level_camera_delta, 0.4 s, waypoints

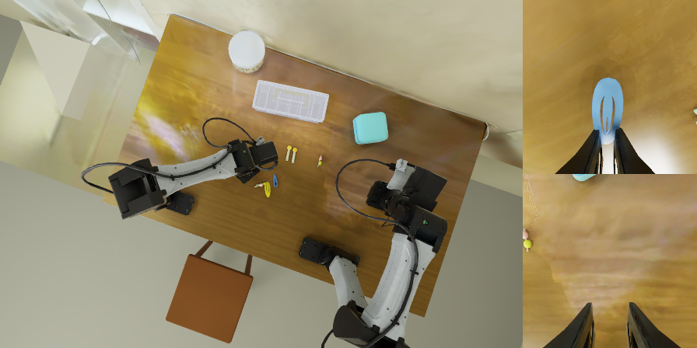R 327 764 -20, 8 97 24, 94 1 -33, 27. L -71 902 54, -6 100 -2, 65 2 -76, 12. Camera 942, -1 100 4, 100 1 0

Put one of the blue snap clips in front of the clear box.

R500500500500500500501 L492483541503455495497
